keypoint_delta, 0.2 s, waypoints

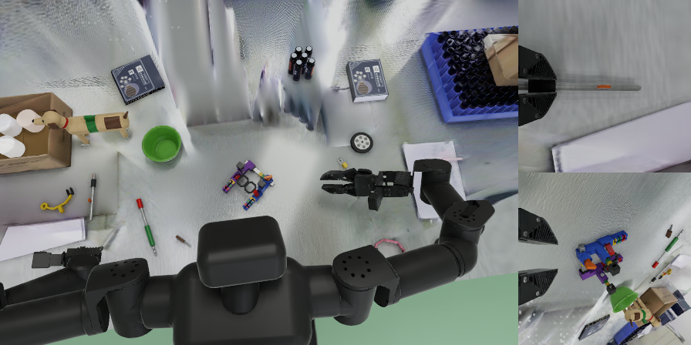R 220 1086 306, -88 46 14, -23 -65 72, 30. L -630 1177 32, -48 88 -4, -5 1 100, 17. Camera 1224, -1 96 30, 100 1 0

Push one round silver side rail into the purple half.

R499499500502504497500498503 L503479502500500483498500517
